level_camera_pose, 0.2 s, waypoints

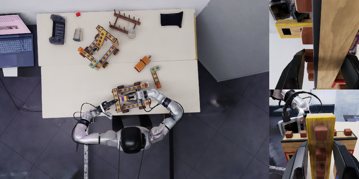R -49 1279 2, -98 3 -20, -20 2 98, 31. L -118 1314 -14, 89 -1 46, 1 100 0, 43. Camera 1505, 0 100 5, 100 0 0
R488820250402503480480502598031 L471828247589499546501600500043

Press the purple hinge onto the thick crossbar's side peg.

R486819249402502479479502598000 L471828246589499546501600500000
